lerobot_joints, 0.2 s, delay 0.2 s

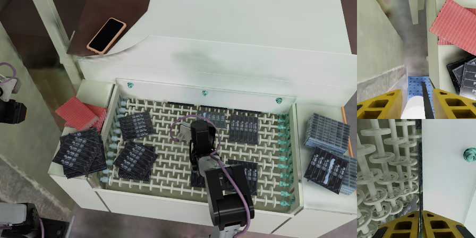R joints 19 100 44 23 21 -80, 439 -221 203, 86 -7 -51, 51 0 86, 2. L joints 14 77 97 -83 6 12, 273 361 418, 44 1 -90, 0 -100 -1, 29. Camera -147 -201 1213, 51 8 -86, 15 -99 0
{"right_j1.pos": 18.9, "right_j2.pos": 100.1, "right_j3.pos": 43.8, "right_j4.pos": 23.3, "right_j5.pos": 20.7, "right_j6.pos": -80.0, "right_grip.pos": 2, "left_j1.pos": 13.7, "left_j2.pos": 77.3, "left_j3.pos": 96.7, "left_j4.pos": -83.4, "left_j5.pos": 5.6, "left_j6.pos": 12.4, "left_grip.pos": 31}

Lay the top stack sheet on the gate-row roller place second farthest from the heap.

{"right_j1.pos": 19.2, "right_j2.pos": 106.0, "right_j3.pos": 37.9, "right_j4.pos": 34.7, "right_j5.pos": 23.0, "right_j6.pos": -79.1, "right_grip.pos": 18, "left_j1.pos": 13.7, "left_j2.pos": 77.3, "left_j3.pos": 96.7, "left_j4.pos": -83.4, "left_j5.pos": 5.6, "left_j6.pos": 12.4, "left_grip.pos": 31}
